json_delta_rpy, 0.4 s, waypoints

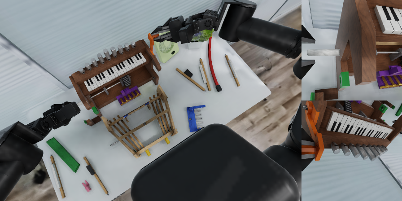R 546 -228 289, 52 71 -47, 67 -1 74, 14. L 510 230 145, 44 -38 -81, -88 0 -47, 28. Camera 163 28 848, 26 -16 -95, -52 -85 0

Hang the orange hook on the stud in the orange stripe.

{"right": {"position": {"x": -48.1, "y": 0.8, "z": -1.3}, "rotation": {"roll": -0.3, "pitch": -25.5, "yaw": 0.4}, "grip": 0.00}, "left": {"position": {"x": 0.0, "y": 0.1, "z": -0.1}, "grip": 0.27}}
